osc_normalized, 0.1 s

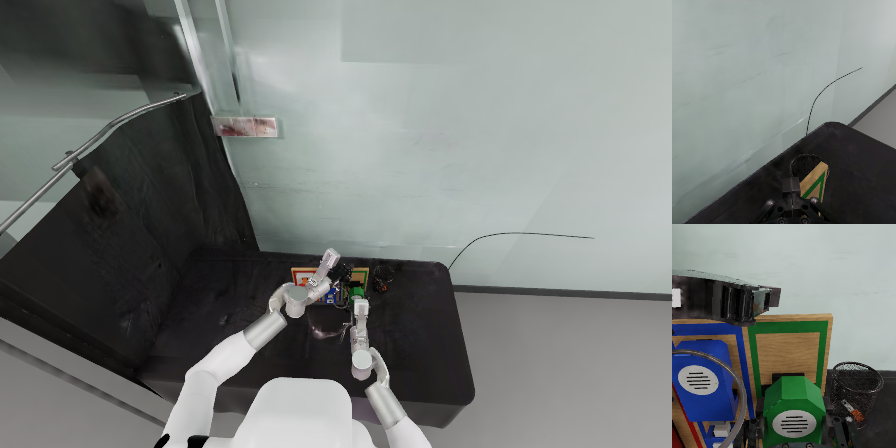R 527 -103 188, 99 8 -13, 8 -100 0, 52. L 591 -76 279, 74 -62 -24, -64 -76 -1, 0. Camera -41 -64 1186, 67 5 -74, 8 -100 1

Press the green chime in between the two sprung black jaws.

[0.001, 0.000, -0.003, 0.000, 0.000, 0.000, -0.03, 0.000, 0.002, 0.004, 0.000, 0.000, 0.000, 1.00]
